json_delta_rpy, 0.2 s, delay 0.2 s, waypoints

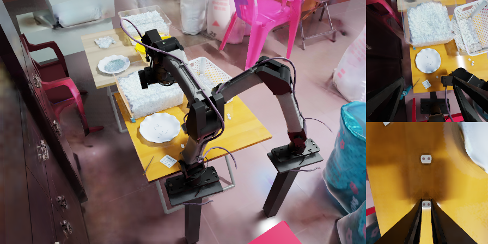R 208 127 18, -3 29 -96, 100 7 -1, 15. L 274 275 319, 47 1 -88, -1 -100 -1, 90. Camera -559 448 991, 66 -21 -72, -31 -95 -1

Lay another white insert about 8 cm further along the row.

{"right": {"position": {"x": 7.6, "y": 10.1, "z": 24.0}, "rotation": {"roll": 2.3, "pitch": -1.8, "yaw": 0.0}, "grip": 0.32}, "left": {"position": {"x": 0.0, "y": 0.0, "z": 0.1}}}
